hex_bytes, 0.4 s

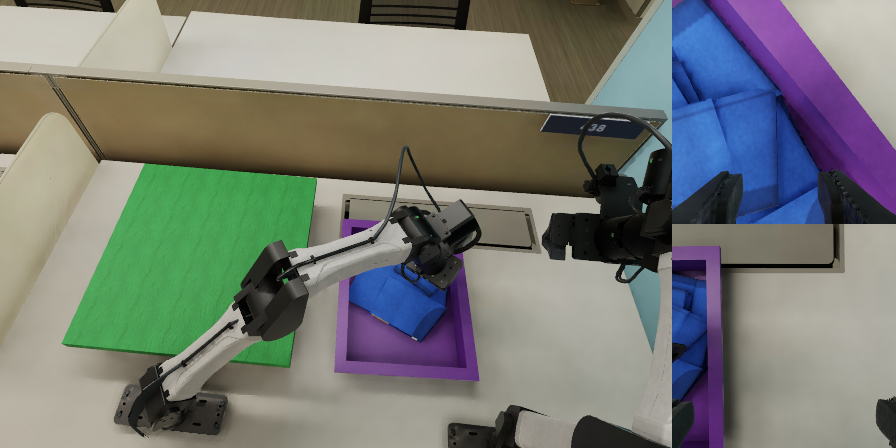R 400 543 328, 4 89 46, 100 0 -8, 81. L 240 767 377, 42 90 11, 68 -23 -69, 33. Camera 858, 2 84 55, 100 -3 0

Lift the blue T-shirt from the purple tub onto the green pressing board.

8008008008008008000007F27F68997F57FA81499A
